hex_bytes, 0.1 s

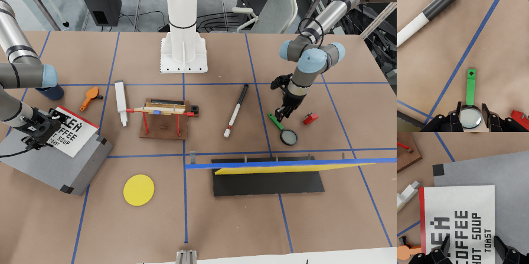R -510 688 285, 3 100 6, -47 6 -88, 87. L 429 735 415, 11 98 -17, 85 0 53, 45. Camera 804, 4 91 41, 100 -5 0

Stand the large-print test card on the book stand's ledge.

7FE7F98058008008000018008008008008008007B1
